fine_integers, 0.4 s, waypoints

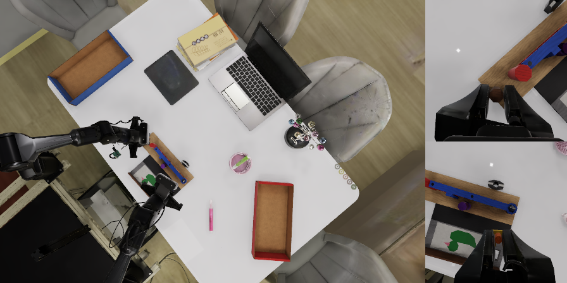R 344 -108 103, 35 12 -93, 34 -94 0, 9. L 387 111 34, 31 -27 -91, -68 -74 -2, 18. Camera 533 -142 1063, 6 7 -100, 77 -64 0
34392,-10811,10279,-29805,-5140,-5682,898,38690,11082,3363,27373,-10730,6032,1782

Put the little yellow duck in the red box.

41382,-25621,10002,-30574,-995,-6965,0,38768,11038,3364,27372,-10731,6032,340
